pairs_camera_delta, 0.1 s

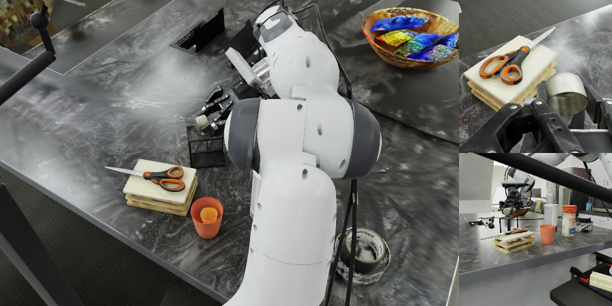R -68 -77 1035, -82 57 9, -40 -68 62, 42. Camera 856, 1 -67 -74

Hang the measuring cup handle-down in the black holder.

position x=+0 y=+6 z=+5 rotation rx=+0.1 ry=+0.1 rz=-0.1 grip=-34
